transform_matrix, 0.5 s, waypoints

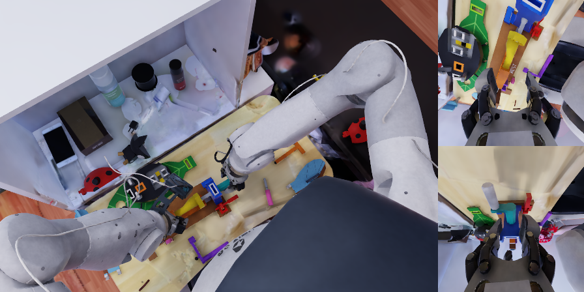R 298 -108 83, 0 25 -97, -100 7 2, 36. L 297 70 121, 9 -37 -92, -93 -36 5, 61. Camera 131 39 1150, 25 -17 -95, -57 -82 0
right matrix: -0.072 -0.997 0.001 0.298 -0.965 0.070 0.254 -0.108 -0.254 0.017 -0.967 0.083; gripper: 0.036
left matrix: 0.356 -0.930 0.090 0.297 -0.855 -0.363 -0.371 0.070 0.377 0.055 -0.924 0.121; gripper: 0.061

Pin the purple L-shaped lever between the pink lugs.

right matrix: 0.209 -0.976 -0.068 0.288 -0.945 -0.219 0.243 -0.133 -0.252 0.013 -0.968 0.113; gripper: 0.037
left matrix: 0.643 -0.765 0.047 0.278 -0.737 -0.634 -0.237 0.069 0.211 0.117 -0.970 0.122; gripper: 0.060
